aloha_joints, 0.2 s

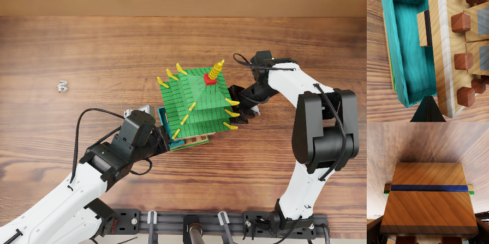R joints 8 116 77 -57 -42 80, 322 -93 62, -17 66 -73, -97 -25 0, 63. L joints -34 59 32 -24 7 -51, 224 73 116, 46 -45 -76, 12 -82 56, 0. Camera -7 14 837, 36 2 -93, 2 -100 -1
[-0.602, 1.031, 0.564, -0.411, 0.117, -0.899, 0.00, 0.138, 2.024, 1.335, -1.003, -0.741, 1.389, 0.67]

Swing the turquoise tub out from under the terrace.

[-0.606, 1.067, 0.512, -0.367, 0.106, -0.909, 0.00, 0.139, 2.035, 1.320, -0.996, -0.718, 1.394, 0.24]
